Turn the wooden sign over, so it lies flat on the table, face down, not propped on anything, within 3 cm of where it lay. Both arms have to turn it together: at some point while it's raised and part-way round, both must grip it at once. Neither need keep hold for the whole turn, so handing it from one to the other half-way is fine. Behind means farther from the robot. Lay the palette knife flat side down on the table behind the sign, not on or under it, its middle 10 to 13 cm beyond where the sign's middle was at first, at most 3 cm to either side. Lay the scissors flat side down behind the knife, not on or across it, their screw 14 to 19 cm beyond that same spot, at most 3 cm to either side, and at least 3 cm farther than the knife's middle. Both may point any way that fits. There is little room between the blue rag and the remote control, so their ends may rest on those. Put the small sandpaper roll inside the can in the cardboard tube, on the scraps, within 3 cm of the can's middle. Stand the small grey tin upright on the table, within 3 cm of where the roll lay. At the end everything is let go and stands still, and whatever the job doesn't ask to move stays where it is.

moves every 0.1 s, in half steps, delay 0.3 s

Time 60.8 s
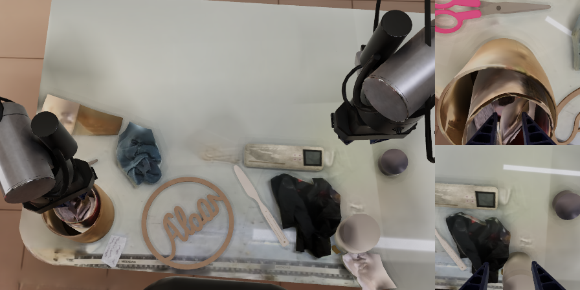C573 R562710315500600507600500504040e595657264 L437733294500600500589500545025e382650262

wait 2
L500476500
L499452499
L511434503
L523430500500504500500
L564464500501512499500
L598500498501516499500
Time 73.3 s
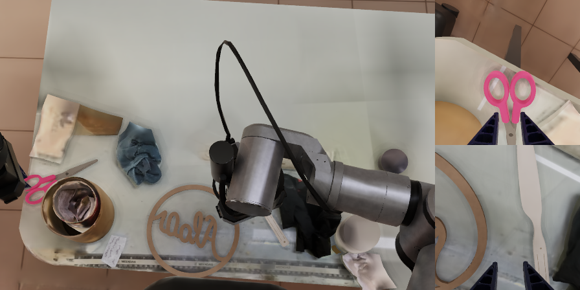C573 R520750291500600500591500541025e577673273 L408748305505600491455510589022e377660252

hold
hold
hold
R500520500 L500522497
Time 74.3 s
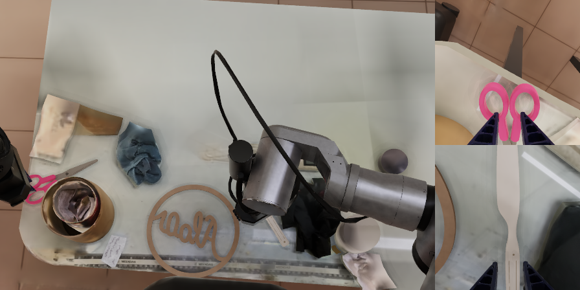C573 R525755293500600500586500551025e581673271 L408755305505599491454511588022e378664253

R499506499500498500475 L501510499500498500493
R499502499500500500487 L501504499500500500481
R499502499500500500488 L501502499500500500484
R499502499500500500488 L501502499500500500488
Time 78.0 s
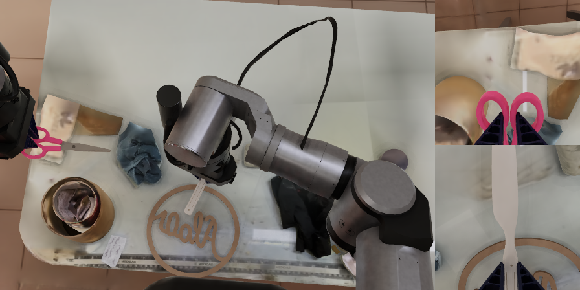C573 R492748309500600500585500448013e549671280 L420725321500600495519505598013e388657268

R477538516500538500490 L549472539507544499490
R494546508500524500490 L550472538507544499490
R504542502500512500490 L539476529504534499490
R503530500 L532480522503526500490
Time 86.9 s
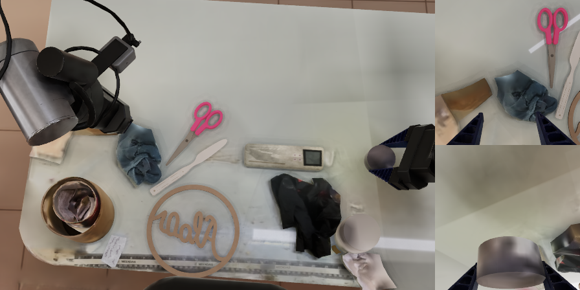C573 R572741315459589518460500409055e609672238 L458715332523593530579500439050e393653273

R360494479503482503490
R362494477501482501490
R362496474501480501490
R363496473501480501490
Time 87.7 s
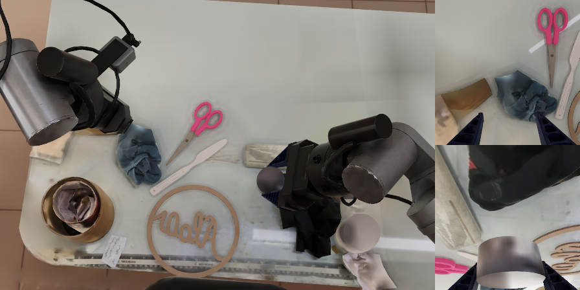C573 R519742304456590508481500402055e596683249 L458715332523593530579500439050e393653273

R368496475500482503490
R369500476501482501490
R370500475500484500490
R389510476500488500490e403520523
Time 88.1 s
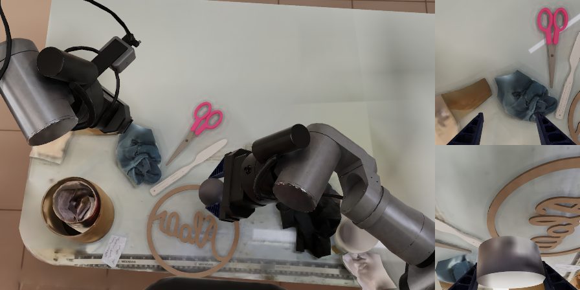C573 R494743299455589503492500400055e582690258 L458715332523593530579500439050e393653273

R408520482501490499490e415520509
R427534484
R438540487
R455540491
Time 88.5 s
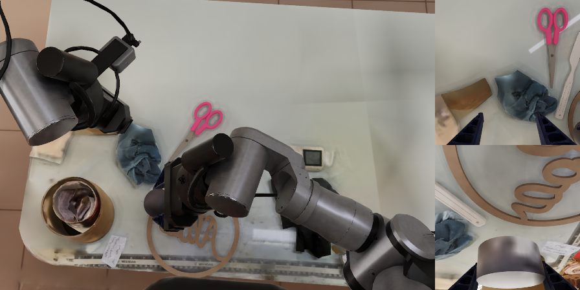C573 R470745294455589499502500400055e563694265 L458715332523593530579500439050e393653273

R465536492
R482530495
R493524498e501492507
R497512500e504488510
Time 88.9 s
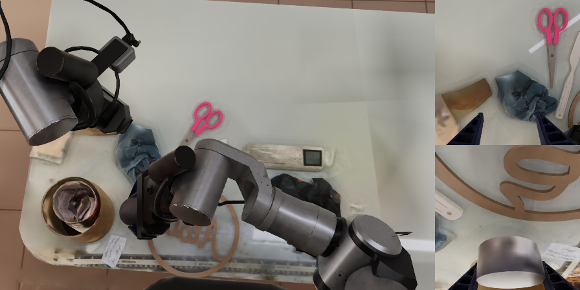C573 R458754292455589499503501400055e553697264 L458715332523593530579500439050e393653273

hold
hold
hold
R501500501500498500515
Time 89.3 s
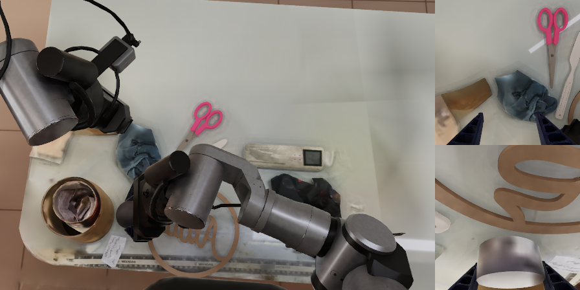C573 R457757291454589499503500400055e552697265 L458715332523593530579500439050e393653273

R501500501500500500515
R501498501500500500513
hold
hold
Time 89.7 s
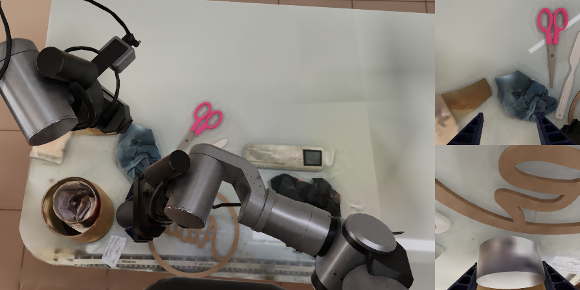C573 R457757292455589499503500400067e552696265 L458715332523593530579500439050e393653273

hold
hold
hold
hold
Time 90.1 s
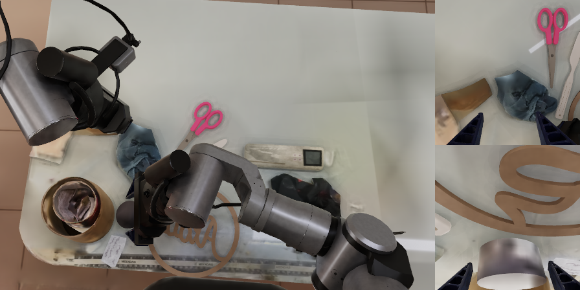C573 R457757291455589498504500400069e553696265 L458715332523593530579500439050e393653273

R508482500
R517466500
R525452503
R530446502
R545428504
R561410503
R552422505
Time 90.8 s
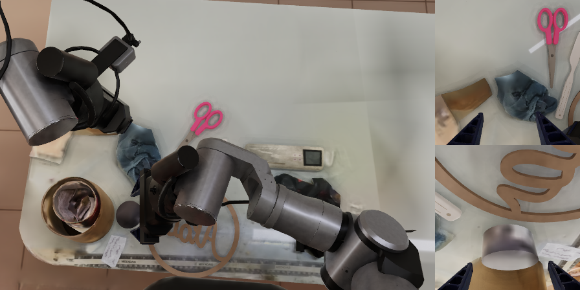C573 R461750291455589498504500400069e557694266 L458715332523593530579500439050e393653273

R537442504
R517470500
R503490503
hold
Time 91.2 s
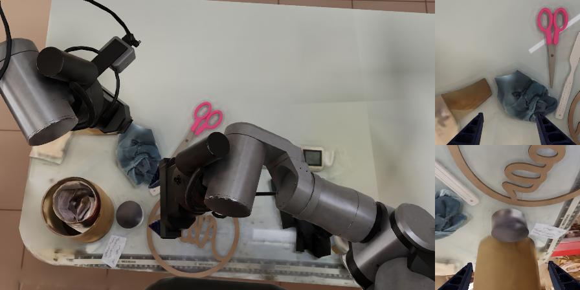C573 R473733292455589498504500400069e566689268 L458715332523593530579500439050e393653273

hold
hold
hold
hold
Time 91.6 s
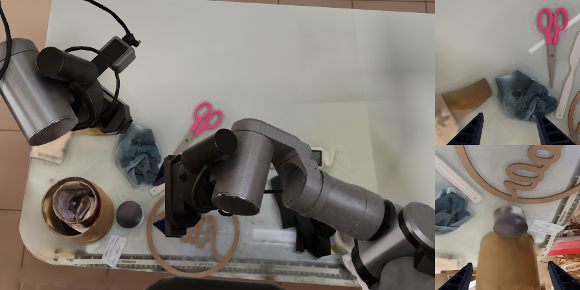C573 R473732292455589499504501400069e567688269 L458715332523593530579500439050e393653273

hold
hold
hold
hold
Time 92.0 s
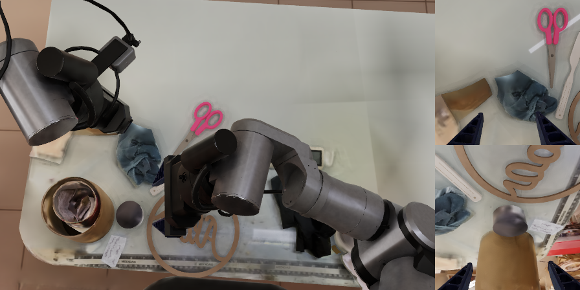C573 R473732292455589499504500400069e567688269 L458715332523593530579500439050e393653273

hold
hold
hold
hold
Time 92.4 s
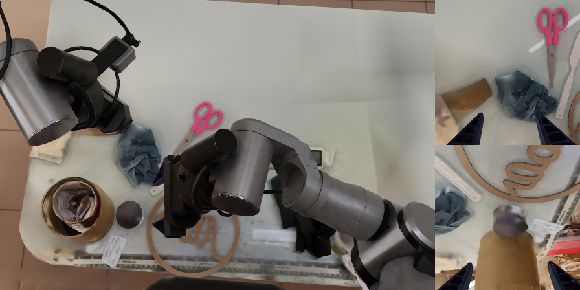C573 R473732292455589498504500400069e567688269 L458715332523593530579500439050e393653273

done
